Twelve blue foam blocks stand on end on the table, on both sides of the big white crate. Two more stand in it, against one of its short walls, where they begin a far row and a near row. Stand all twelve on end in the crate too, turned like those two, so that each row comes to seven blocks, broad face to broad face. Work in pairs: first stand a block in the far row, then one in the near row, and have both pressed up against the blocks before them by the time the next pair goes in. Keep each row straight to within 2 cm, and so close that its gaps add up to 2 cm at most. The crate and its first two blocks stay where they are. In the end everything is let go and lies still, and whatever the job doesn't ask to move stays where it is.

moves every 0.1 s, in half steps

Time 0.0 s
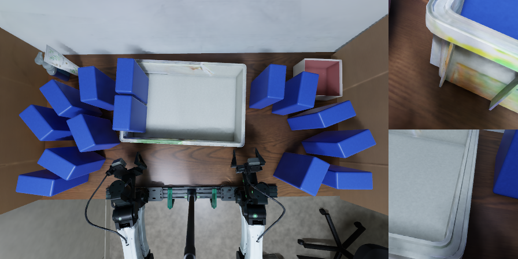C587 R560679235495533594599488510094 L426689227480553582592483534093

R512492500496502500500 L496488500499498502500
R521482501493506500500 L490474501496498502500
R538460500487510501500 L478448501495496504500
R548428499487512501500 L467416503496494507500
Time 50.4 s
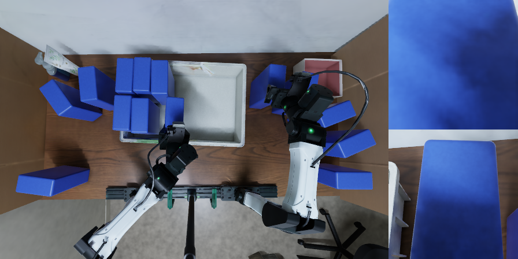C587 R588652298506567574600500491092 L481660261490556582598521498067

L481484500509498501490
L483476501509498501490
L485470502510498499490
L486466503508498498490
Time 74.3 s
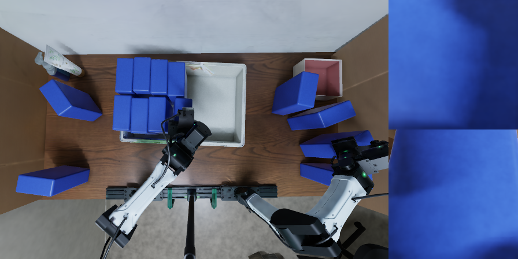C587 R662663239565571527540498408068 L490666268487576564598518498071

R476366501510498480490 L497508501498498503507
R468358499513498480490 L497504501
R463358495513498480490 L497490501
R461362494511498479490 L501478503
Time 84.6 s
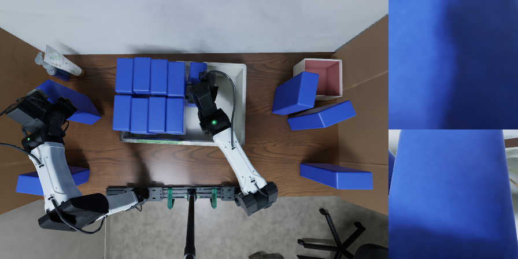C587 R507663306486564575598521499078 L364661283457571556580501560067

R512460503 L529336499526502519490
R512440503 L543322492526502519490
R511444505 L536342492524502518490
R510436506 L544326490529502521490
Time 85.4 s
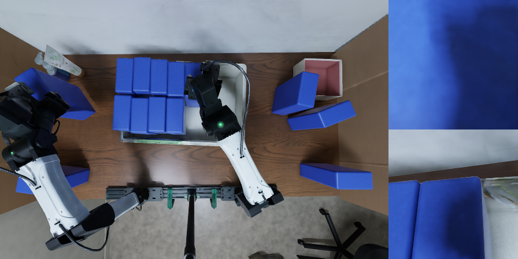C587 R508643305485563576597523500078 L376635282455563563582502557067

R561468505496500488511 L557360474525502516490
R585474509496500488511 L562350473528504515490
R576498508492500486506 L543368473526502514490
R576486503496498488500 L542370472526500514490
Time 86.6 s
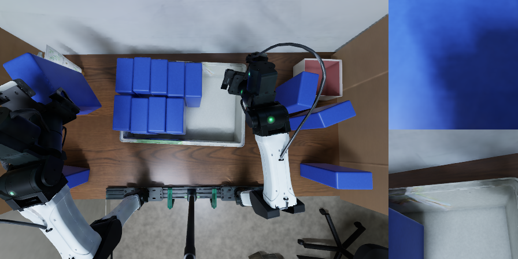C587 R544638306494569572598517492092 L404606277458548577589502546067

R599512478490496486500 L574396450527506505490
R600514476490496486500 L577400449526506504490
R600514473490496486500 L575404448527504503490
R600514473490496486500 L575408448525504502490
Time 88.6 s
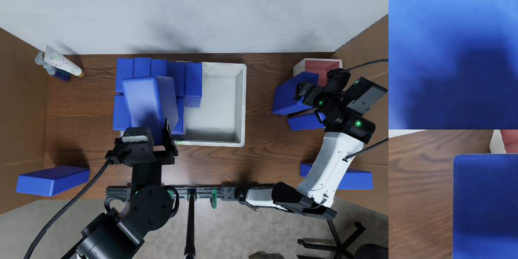C587 R614648296512576564598503478092 L479591257496535594600495507067

R551532490492494495500 L554476463511502490490
R541532491492494495500 L553480465509502489490
R533526493493494496500 L551488468506502490490
R525520490495494497500 L550494470505502492490
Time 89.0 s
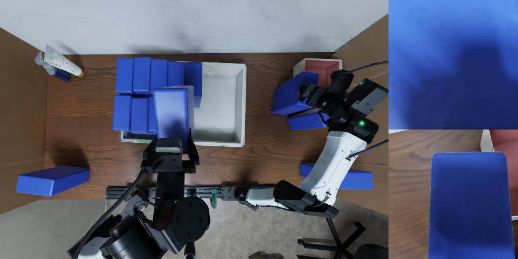C587 R618650296512576564598502479092 L491594253501536593600494501067

R520520491494494498500 L549498472503502492490
R518520490494494498500 L544510478499500494490
R518520490492494497500 L542520486496498495490
R520522491492496497500 L537522490495498497490
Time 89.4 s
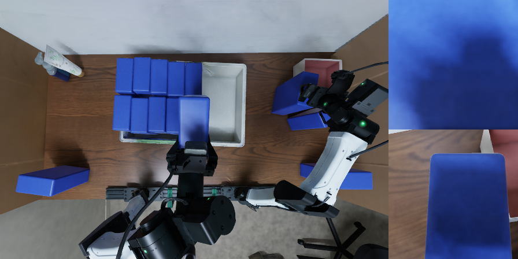C587 R618650296512576564598502480092 L502601250504541591600497497067

R516518494494496498500 L532528499494498498490
R508510495 L528532504491498499490
L523538508490498501490
L524548515489498502490
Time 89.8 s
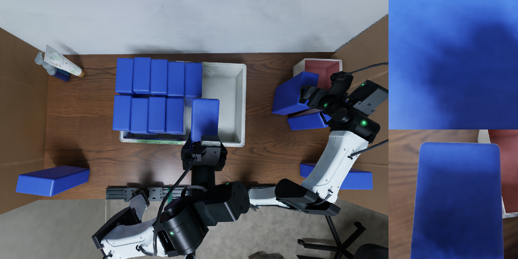C587 R620652295511577562598501481092 L509612251502549587600502496067

L520550520491496504490
L517556522490496505490
L514562530491496506490
L509566534491494506490
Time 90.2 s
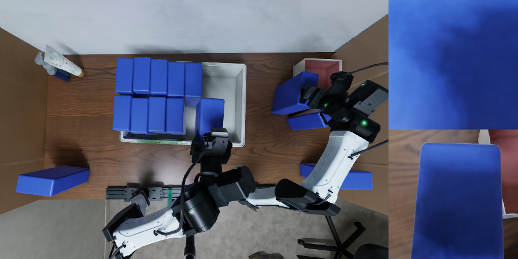C587 R620652295511577562598501482092 L514625254500557582600506495067

L506564532492496509490
L503566528494496510490
L502568527494496510490
L500566526495496511490
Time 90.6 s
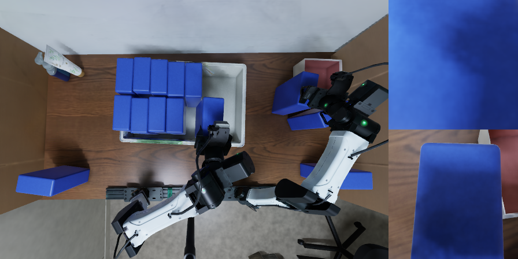C587 R620652295511577562598501482092 L517639258496562578599511496067

L496564526495494511490
L492556521498496511490
L488544519499496509490
L488532516502496508490
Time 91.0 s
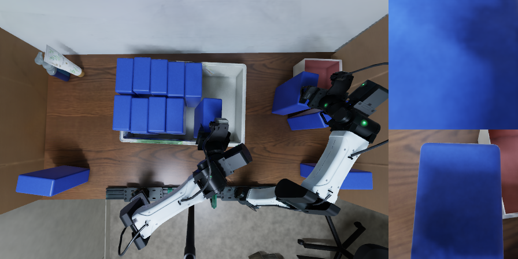C587 R620652295511577562598501482092 L517651260492565575599516496067

L487516513503496507490
L487512513503496507490
L485508512506496506490
L485506512506496506490
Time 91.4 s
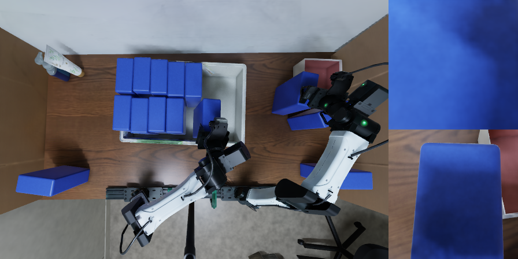C587 R620652295511577562598501482092 L517656261491566574598518497067

L484506511506496506490
L485498512507496504490
L483498513506496506490
L483498513506496506490
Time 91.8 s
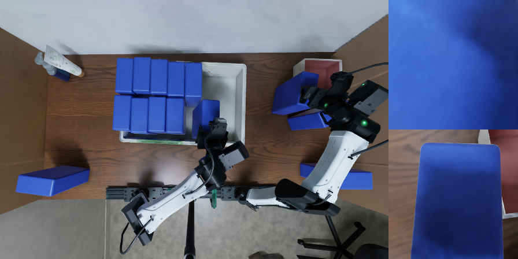C587 R620652295511577562598501482092 L517658261490567574598519497067

L483498513507496504490
L485494512507496504490
L486486510507498504490
L486482510507498504490
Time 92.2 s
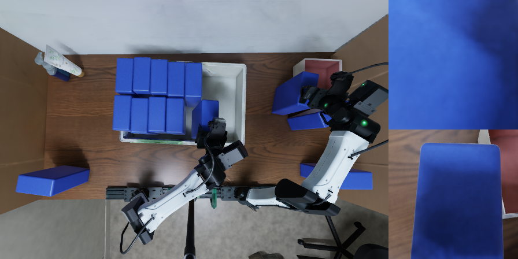C587 R620652295511577562598501482092 L516660261489567574598520497067

L486482510507498504490
L486482510507498504490
L489482510508496503490
L491482506508498503490
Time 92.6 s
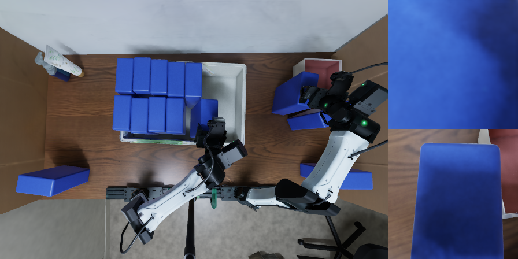C587 R620652295511577562598501482092 L515660262487566574598521498067

L495486504506498502490
L496488502
L497490501
L500492500
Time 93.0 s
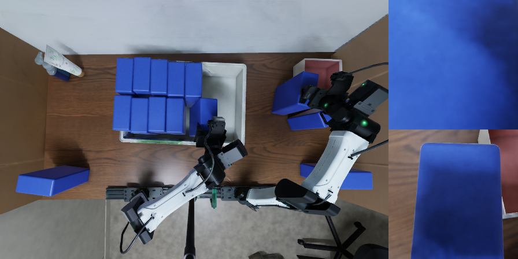C587 R620652295511577562598501482092 L515659263486564576597523499067

L500492500
L500492500
L501492498
L501494498
L501492498
L501494498
L501494498
L501494498
L501494498
L501494498
L501494498
L500494500
L500494500
hold
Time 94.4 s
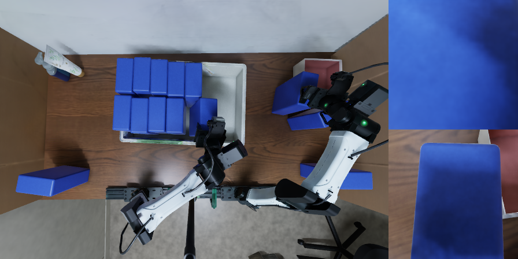C587 R620652295511577562598501482092 L515658263486564576597522499067

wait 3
R501510503 L494506501
R501520506 L485512502500500496490
R502542508 L472524503
R498566506496502502500 L457542504499502502490
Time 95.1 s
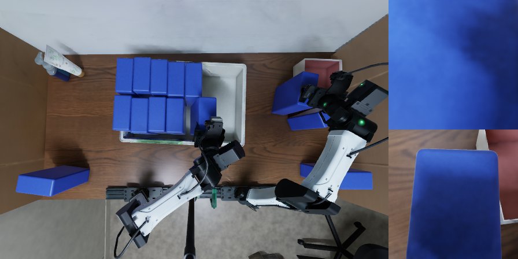C587 R621655296512576564598500482092 L513657263489562578599516500067

R496578502494502501500 L458556502496502507490
R494576501 L463562498492504509490
R492568497 L473560497492504509490
R493558496 L481554497493504507490
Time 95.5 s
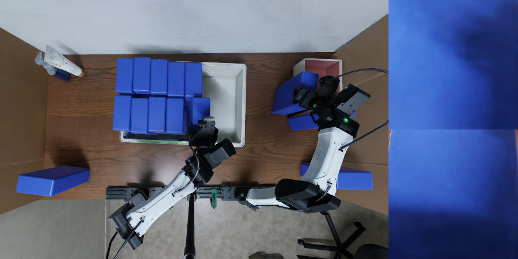C587 R622666297511577563598501481092 L508662264489561578599517501067

R493540496 L487546494494504506490
R493530493 L489542495494504506490
R493518496498502499488 L496536495494502506490
R493516493497502501488 L500530496493502507490
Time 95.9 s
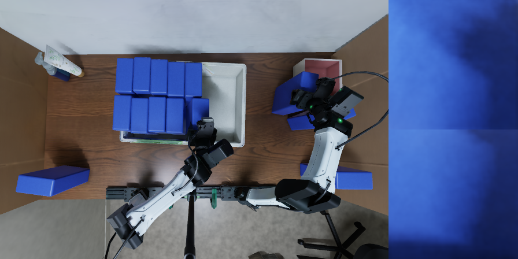C587 R622670297512577563598501481084 L508664264490561578599516500067

R493506493496502500469 L499530497494502506490
R492498495497500501474 L499528497494502506490
R492496495497500501483 L499530497494502506490
R492492497497500501485 L499528497494502506490
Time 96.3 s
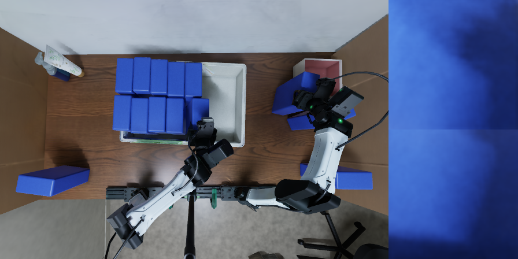C587 R622669297512577563598501480069 L508664264490561578599516500067

R491476499498500499486 L499528497494502506490
R492462502498500499487 L499528497494502506490
R486436510504500498487 L499528497494502506490
R484412521509500496490 L499526497496502507490
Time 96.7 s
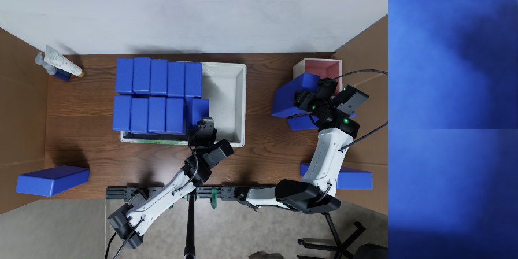C587 R621667294510580559598503479069 L508665264490562578599517500067

R473400528513500494490 L500520500496502507514
R461402528512498496490 L500514500497500505511
R448412522511498498490 L500506500498500503507
R446414518513498499490 L500498500
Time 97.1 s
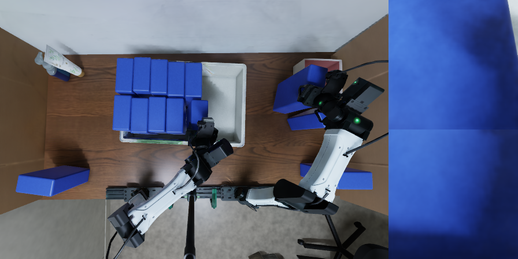C587 R615652297510578562598503480069 L508666264489563577598519499078

R443414511513498499490 L500484500
R437406505515498498490 L502470501
R437396503518498497490 L507454504
R419380496523498498490 L510432506503500495500
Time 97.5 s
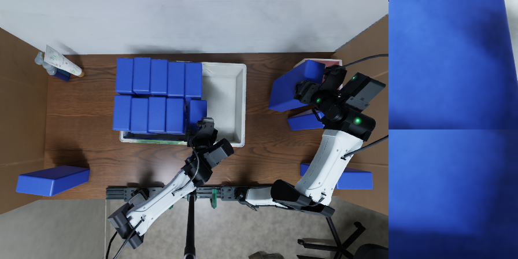C587 R608646297508577563598506481068 L506664263487564576598521499078

R408368492524498499490 L508418505
R394368487526498500490 L501398506504500493500
R390372487527498503490 L493384503505498492500
R396396489521498504490 L471402498505496492511
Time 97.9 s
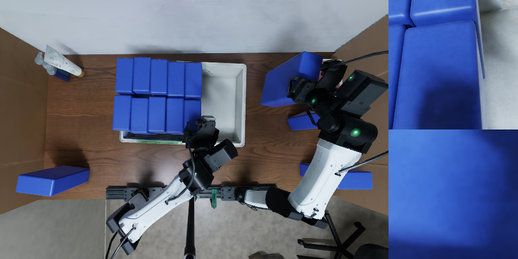C587 R593631296505572570598509484068 L506651262487564576598522498078

R405418489518500505490 L451422495506492490511
R414434493517500503490 L433438486503492492506
R416448494512500503490 L420436480505490489505
R413454495511500505490 L415444474505488489505
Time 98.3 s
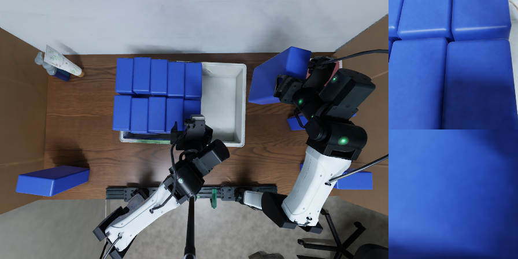C587 R577623295500568573598513488068 L497642262485563576598520503091

R412458496511500505490 L413462473501488491500
R415468500510498504490 L415478474498486492500
R417478504508498505490 L413488473498486492500
R422486507507498504490 L417490471499486490500
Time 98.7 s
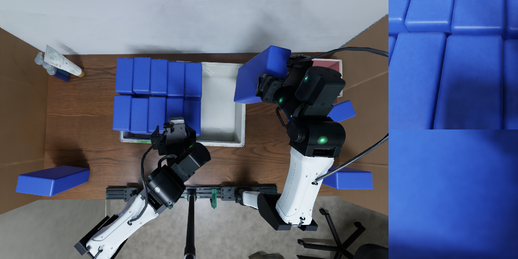C587 R561623296494568573598517492068 L481637258479563575598518512092

R429508514502498504490 L416490468499486490500
R437530521499498502490 L416492468498484489500
R443552530494496501490 L418496469498484489500
R445576531490496501490 L420498469499484490500
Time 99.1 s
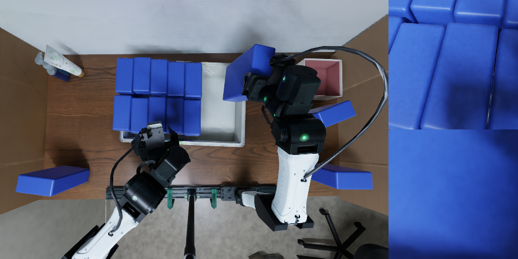C587 R552624298491567573598519495068 L468636255474563573597517519092

R447588535488496500490 L420502466499484490500
R450596534487496499490 L420502466499484490500
R451600533485496498490 L420504466499482490500
R453600529487496499490 L420504466499482490500
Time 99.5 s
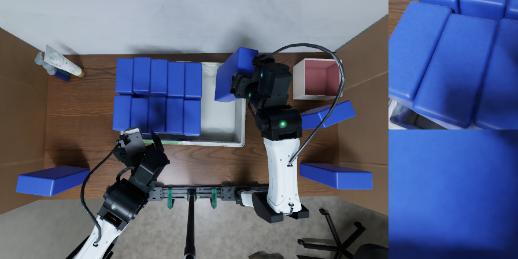C587 R544636303487571569598520497068 L452636250467563570594514532092

R452598527488494497490 L424508466498484492500
R456596522488496497490 L425508465500484493500
R458594518490496496490 L425510465499484494500
R462590516490496496490 L427508466499484494500
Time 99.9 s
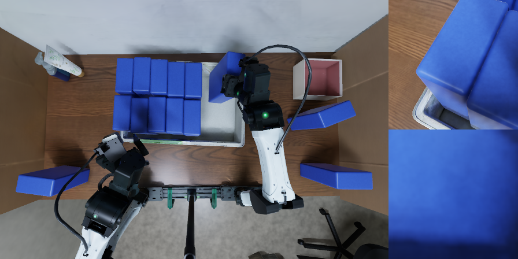C587 R538648306485573566598520500068 L437637245459564566589512544092

R469578511490498496490 L427508466500482493500
R476566508493498496490 L430510465502482494500
R480556506495500497490 L433510464502484494500
R483542504495500497490 L433510464503484495500
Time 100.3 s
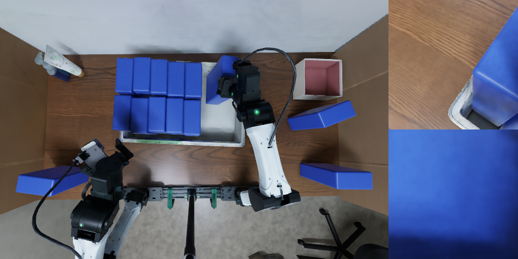C587 R535655306484575564598520500068 L423638239451563560582510556092

R486532503 L433510464503482495500
R488528504 L437512465500482496500
R488526504 L437512465500482496500
R488526504 L437514465502482497500
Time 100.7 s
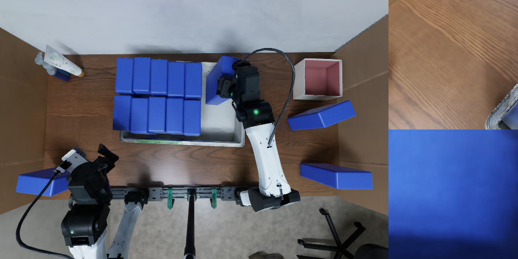C587 R535655306484575564598521500068 L411639234443563553573509568092

R488526504 L437512465502482497500
R491524504 L440512464504482498500
R494518501 L439514466504482498500
R499508502 L441516465504484498500
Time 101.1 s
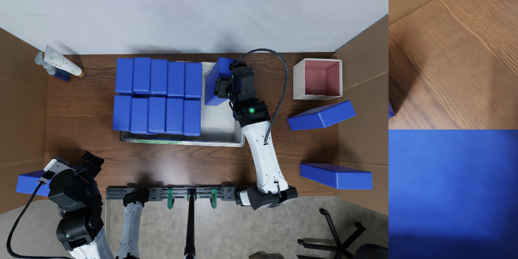C587 R534659307485576563598519500068 L398641227434561544560508579092

L441514465504484498500
L441514465504484498500
L443514466504484498500
L443516466504486498500
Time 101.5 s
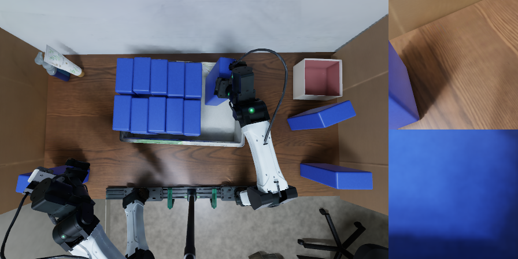C587 R534659307486576563598519500068 L384642218426559533544506589092

L442516468506486499500
L444518469506486499500
L444520469504486498500
L442522468504486498500
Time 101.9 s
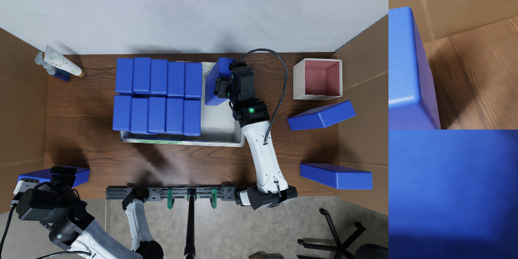C587 R534659307486576563598519500068 L372644210420556523530505595092

L441524470506488499500
L445524470506490499500
L452524474504492498500
L462518481506494499500
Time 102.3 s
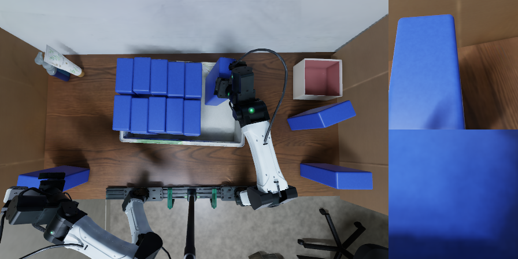C587 R534659307486576563598519500068 L361647203418555513519504598092

L471516486506496499500
L481512493
L483512497504502498500
L485510498504502498500
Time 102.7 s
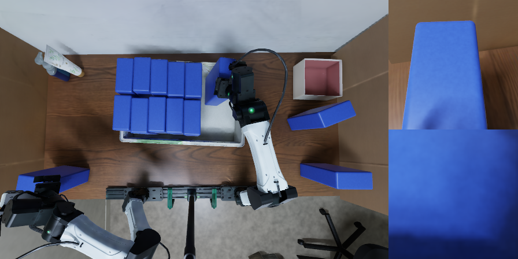C587 R534659307486576563598519500068 L357649200417555510514504599092

L487510499504502498500
L488510500506502499500
L492508502
L492510502506502499500
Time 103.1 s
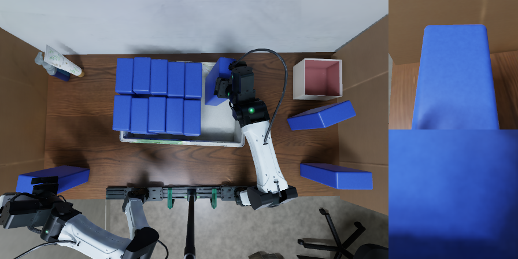C587 R534659307486576563598519500068 L354650198416554508512503599092

L492510502
L493508503
L497508505
L499504509504504498500
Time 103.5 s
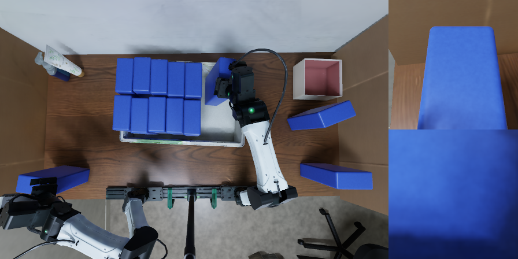C587 R534659307486576563598519500068 L353650197416554507511503599092

L501504510504504498500
L502502511504504498500
L502500511506506499500
L504500512506506499500
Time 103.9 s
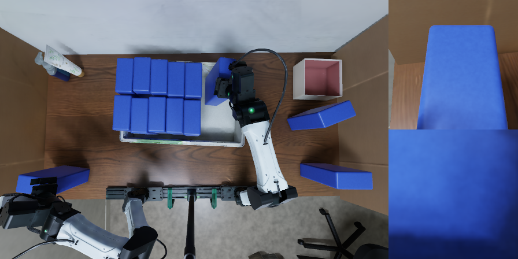C587 R534659307486576563598519500068 L353651197417555507511503599092

L502500511504504500500
L503500507
L501500506
hold
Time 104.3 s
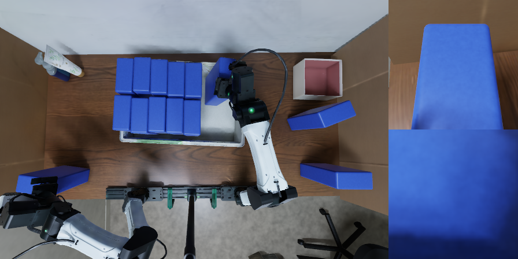C587 R534659307486576563598519500068 L353651198417555509512502599092

hold
hold
hold
hold
